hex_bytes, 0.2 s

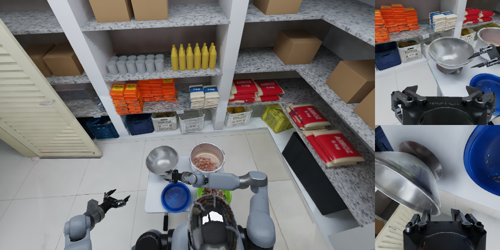R -192 1155 537, -79 53 32, -6 44 -89, 41. L -415 1017 370, 30 59 75, 93 -2 -36, 102. Camera 1283, -2 75 66, 100 3 0

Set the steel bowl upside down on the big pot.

7DF7DF89F800800800962800800800800800800000
